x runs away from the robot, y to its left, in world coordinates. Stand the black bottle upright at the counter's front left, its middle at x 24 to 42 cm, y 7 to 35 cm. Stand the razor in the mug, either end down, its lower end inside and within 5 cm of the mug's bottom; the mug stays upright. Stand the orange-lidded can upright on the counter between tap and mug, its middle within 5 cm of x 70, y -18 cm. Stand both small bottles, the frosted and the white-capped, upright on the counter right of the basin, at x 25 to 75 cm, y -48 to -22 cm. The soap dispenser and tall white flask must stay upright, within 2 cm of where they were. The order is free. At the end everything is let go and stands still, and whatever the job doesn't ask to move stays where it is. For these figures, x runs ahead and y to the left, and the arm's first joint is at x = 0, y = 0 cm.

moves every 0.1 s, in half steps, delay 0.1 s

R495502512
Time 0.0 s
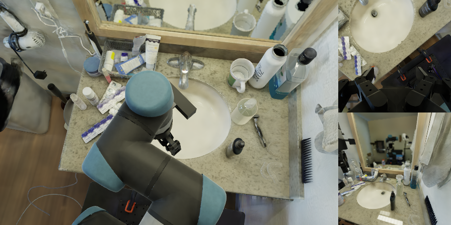C572 R492672288502600498567498425085

R482510544
R457526592
R423546635500498500500
R380570663
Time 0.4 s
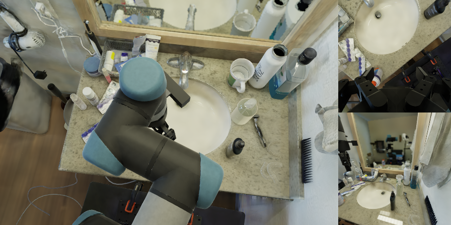C572 R488674298502600499567498426085

R333596673502498500500
R287620662
R256638635502498502500
R336592575
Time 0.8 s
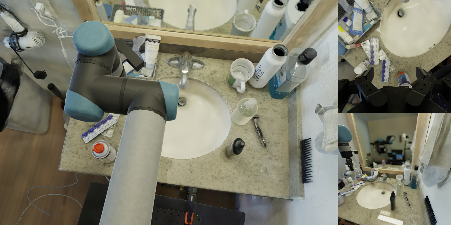C572 R457692328502600500568499426085

R337596547
R335598528
R303620525498498502500
R373578506
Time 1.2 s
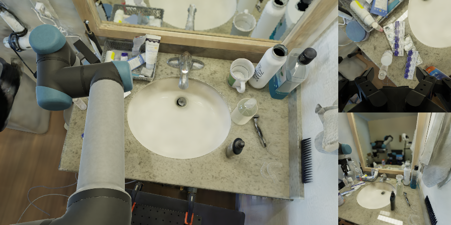C572 R424711338501600500568500427085

R442536498
R484510498
hold
hold
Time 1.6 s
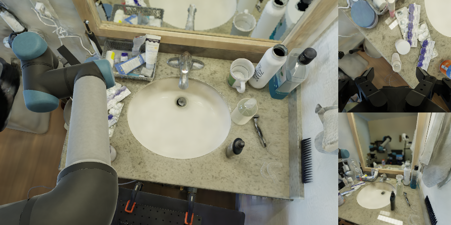C572 R413717338500600500569500427085

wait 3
R501510492500500498469
R501518486500500498469
R503528488500500498469
R503530494500500500485
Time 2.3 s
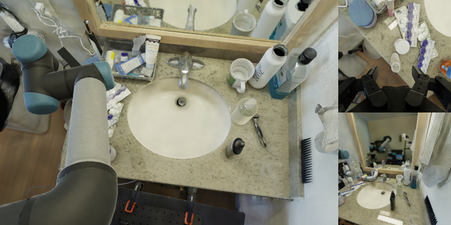C572 R413719337501600500569499427062

R500534498
R500536496
R502538496
R502538496
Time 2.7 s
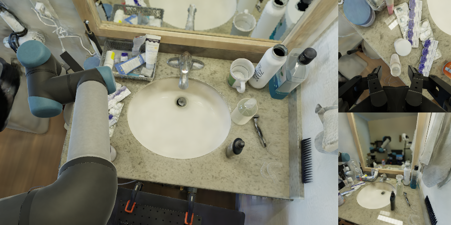C572 R413725337501600500569500427054

R502536496
R502536496
R502536496
R502538498
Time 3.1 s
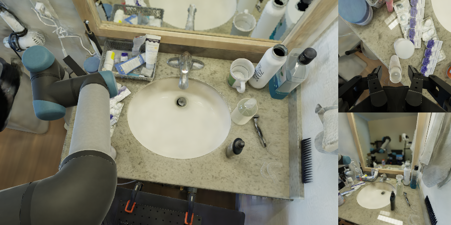C572 R413731337501600500569500427054

R502528498
R502520496
R502508496498500500460
R502506496498500500460
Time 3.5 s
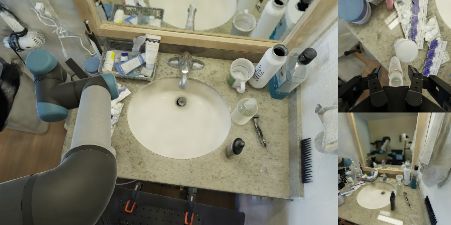C572 R413735337501600500569500427054

R502504498500500500460
R502504498500500500462
R502502496500500500474
R505504494498500500474
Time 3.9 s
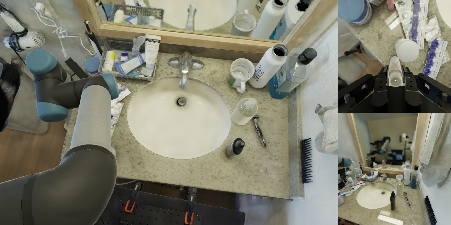C572 R413735337501600501569500427026

R502502496498500500474
R502502496
R502502496
hold
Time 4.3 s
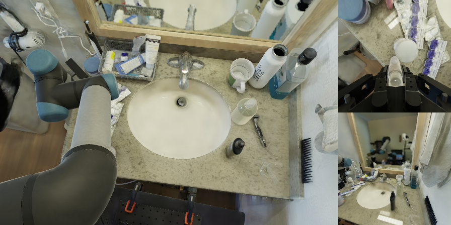C572 R413735337501600500569499427026

hold
R502462498
R502422498
R519402466
R535412433
R532446441
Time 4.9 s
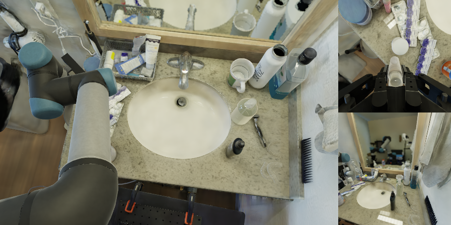C572 R414723333501600499569499427026

R514474475
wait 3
R506498503
R522500506
R547502511502498500490
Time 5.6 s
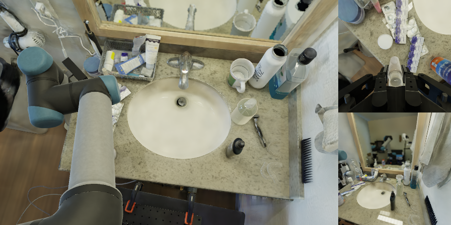C572 R418719328501600499569499427026

R575502515502496500490
R601504516500494500490
R621504516500492500490
R640506509500492500490
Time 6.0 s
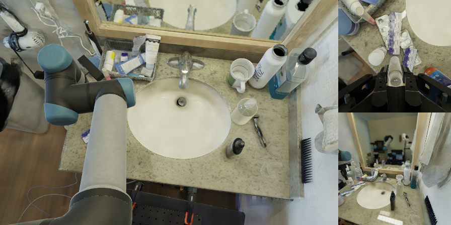C572 R432720331501600499571499429026

R656508503502492500490
R670510492500492500490
R679510481500490500490
R684510469500488500490
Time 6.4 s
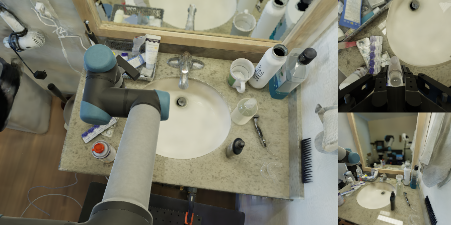C572 R460721331501600499574499433026

R685512456502488500490
R683514439502488500490
R676514425500490500490
R669516412500488500490
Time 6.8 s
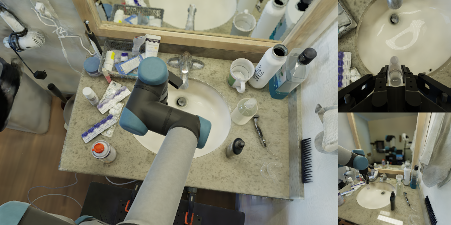C572 R494724322500600500579499439026

R658516403500488500490
R643516395502488500490
R627516390500490500490
R611516388500490500490
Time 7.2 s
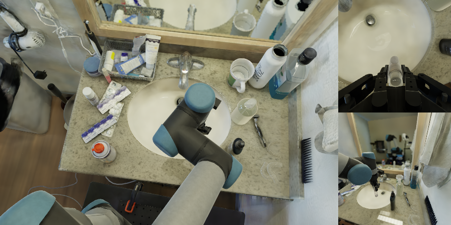C572 R522727305500600500583500445026

R597516389500490498490
R583514391502490498490
R568514396502490498490
R556512403500490500490
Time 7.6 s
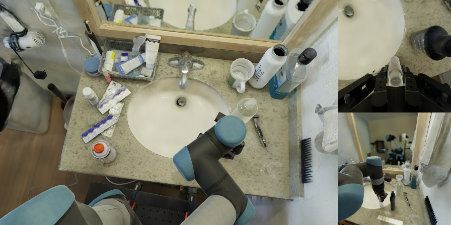C572 R539730285501600500587500450026

R542512416500492500490
R533510427
R524508442500496500490
R516506457
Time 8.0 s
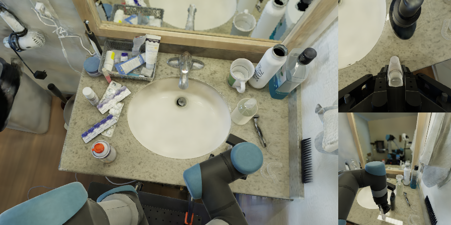C572 R547732270500600500589500454026

R508504475
R503502488
hold
hold
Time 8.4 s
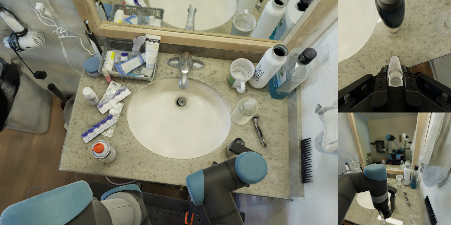C572 R548733265500600500589500455026

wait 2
R500502500
R500504500500498500490
hold
R500504500
R500506500
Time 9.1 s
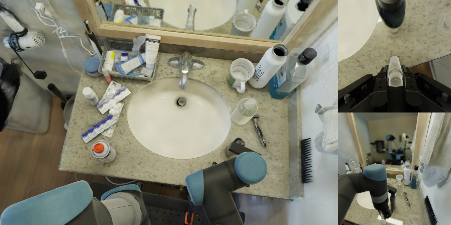C572 R548733265500600500590500455026

R500506500
R500506500
R498504500
R498504500
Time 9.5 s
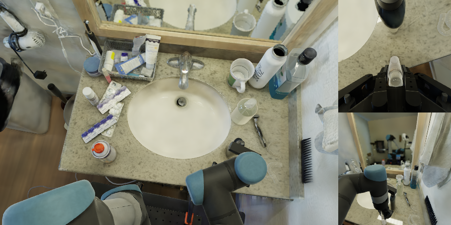C572 R549734265500600500590500455026

R498504500
R500504500
R500506500
R500504500
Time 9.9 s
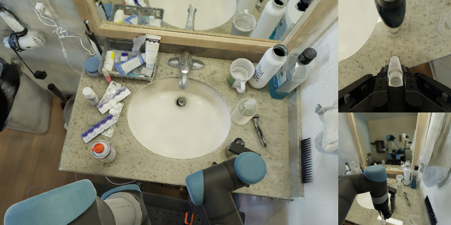C572 R548734265500600500590500455026

R500504500
R500504500
R500504500
R498504500
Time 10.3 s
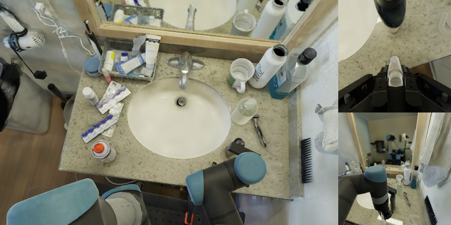C572 R549735265500600500590500455026

R500500500
hold
R500498500
hold
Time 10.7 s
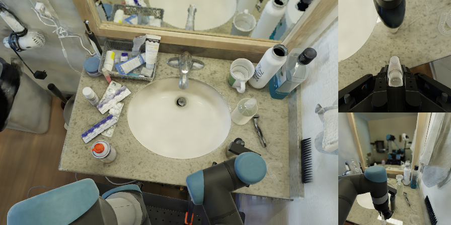C572 R549735265500600500590500455026

hold
hold
hold
R500498500500500500520
R500498500500500500520
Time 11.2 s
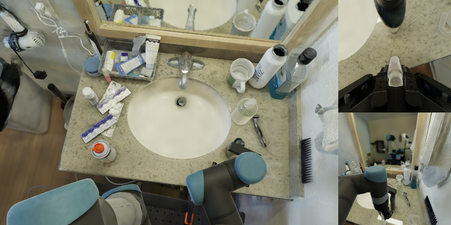C572 R549735265500600500590500455026

R500498500500500500520
R502500500500500500514
R500472500
R500446500
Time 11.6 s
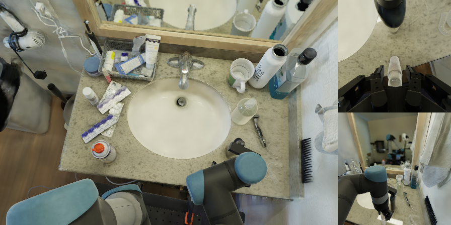C572 R548735265500600500590500455046

R502410500500500498518
R502396500500500498518
R502426500500500498518
R500468502500500500505
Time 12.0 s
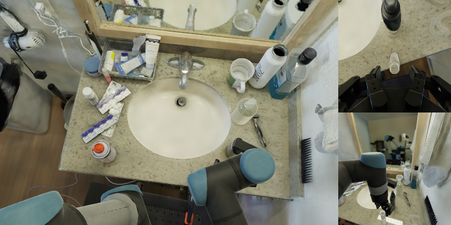C572 R549720265500600500590499455062

hold
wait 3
R513484529500492500500
R541454600500476500500
R556430670500462500500
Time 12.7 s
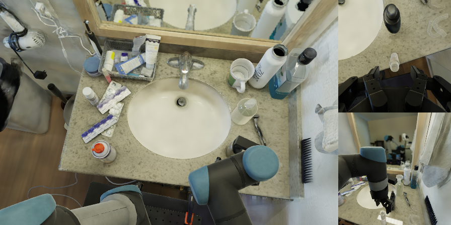C572 R550716268500600500591499458064

R542438667500464500500
R517470594500480500500
R501494526
hold
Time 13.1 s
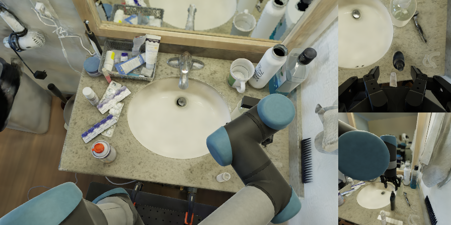C572 R557707292501600500597499475064

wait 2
R509508495500494502500
R517514492502486502500
R521516490502484502500
R513520495500490500500
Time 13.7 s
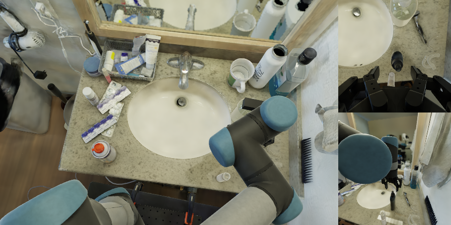C572 R559708291500600500598500480064

R504528498
R500534500
R500536498
R500534498
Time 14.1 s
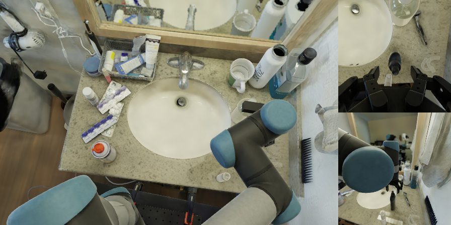C572 R560713291500600500598500483064

R498534498
R498534500
R498536500
R500536500
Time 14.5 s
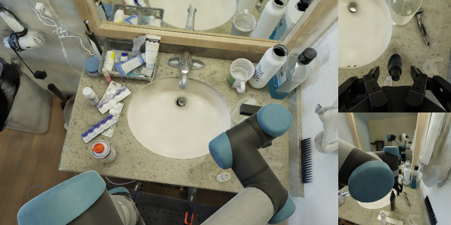C572 R560719291500600500598500483064

R498534498
R498524498
R498516498
R500508500500500500460
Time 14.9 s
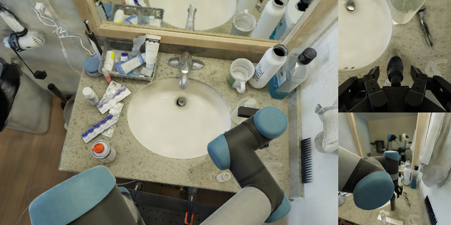C572 R560723291500600500598500483064

R500506500500500500460
R498504500500500500460
R498502498500500500460
R498504498500500500466
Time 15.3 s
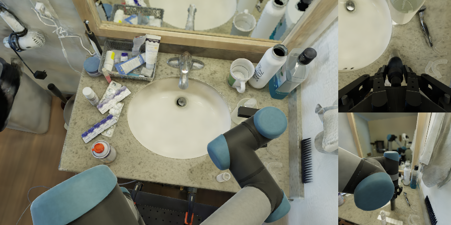C572 R560724291500600500598500483034

R498502498500500500466
R498502498500500500466
hold
hold
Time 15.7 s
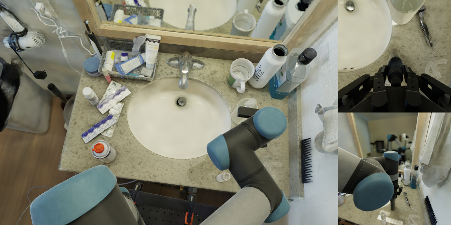C572 R560724291501600501598499483034

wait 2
R498462498
R498422498
R487400535
R475412572
R478448564
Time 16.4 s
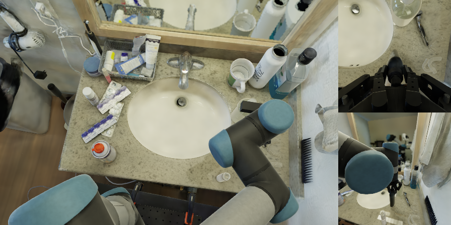C572 R558712294500600500598500483034

R491478527
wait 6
R495498506
R474500520
R440504538500498500490
